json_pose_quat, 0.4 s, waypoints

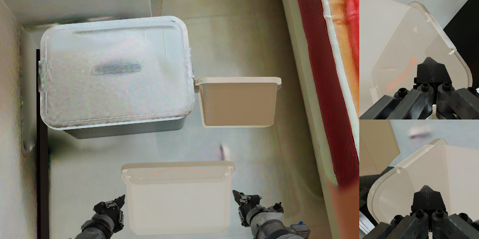R 246 -170 204, 59 24 -77, -81 23 -55, 0. L 268 149 207, 56 -30 -77, 77 52 36, 0. Camera 147 0 1337, 28 -3 -96, -11 -99 0
{"right": {"position": [0.246, -0.170, 0.204], "rotation": [0.319, -0.612, 0.715, -0.108], "gripper": 0.000}, "left": {"position": [0.268, 0.149, 0.207], "rotation": [0.340, 0.489, 0.803, 0.019], "gripper": 0.000}}

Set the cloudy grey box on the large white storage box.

{"right": {"position": [0.240, -0.153, 0.191], "rotation": [0.335, -0.619, 0.704, -0.092]}, "left": {"position": [0.253, 0.130, 0.191], "rotation": [0.347, 0.479, 0.807, -0.007]}}
